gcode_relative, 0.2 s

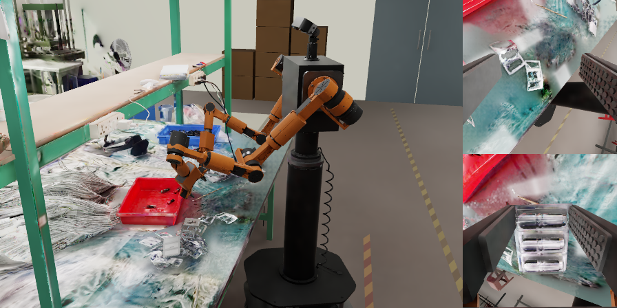R 448 -169 102, 13 52 -85, -54 -68 -50, 50. L 486 224 194, -24 -72 -65, -61 -41 68, 70. Camera 512 1775 899, -9 -93 -34, -99 10 0

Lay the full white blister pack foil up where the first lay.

T1 G91 G1 X-0.6 Y9.0 Z5.3 A3.5 B-1.4 C1.8 S46.6
T2 G91 G1 X-7.2 Y-11.2 Z0.5 A-2.3 B1.9 C2.3 S72.6
